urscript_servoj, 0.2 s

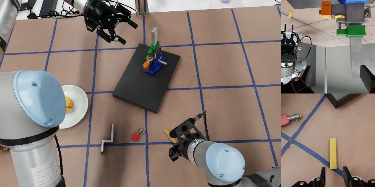R joints 104 -95 154 -171 -83 -17, 305 -123 53, 32 21 -93, 54 -84 0, 33. L joints -89 -141 -42 -139 38 -33, 660 37 249, -47 -80 -39, 86 -51 0, 80. Camera 171 -20 808, 41 4 -91, -2 -100 -5
servoj([1.8174, -1.6540, 2.6866, -2.9770, -1.4480, -0.3038]) # right
rq_move(161) # right
servoj([-1.5572, -2.4604, -0.7322, -2.4245, 0.6648, -0.5711]) # left
rq_move(24) # left

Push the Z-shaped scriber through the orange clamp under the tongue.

servoj([1.8276, -1.5198, 2.6854, -3.1123, -1.4526, -0.2915]) # right
rq_move(162) # right
rq_move(25) # left
